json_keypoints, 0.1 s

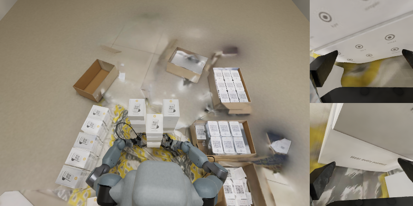R 419 -26 48, 31 78 -54, 82 6 56, 101. L 413 104 51, 35 -77 -54, -88 -6 -48, 101. Camera 47 19 1499, 48 2 -88, 7 -100 1
{"right": {"points": [381.8, -119.4, 113.1, 369.2, -29.1, 14.3, 469.4, -22.0, 82.5]}, "left": {"points": [370.5, 196.2, 115.1, 359.5, 100.2, 21.5, 465.7, 108.0, 79.8]}}

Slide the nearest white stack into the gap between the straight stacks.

{"right": {"points": [400.7, -111.6, 115.1, 387.8, -20.4, 17.1, 487.8, -13.5, 85.6]}, "left": {"points": [389.2, 194.0, 116.1, 378.0, 97.1, 23.5, 484.2, 105.1, 81.8]}}
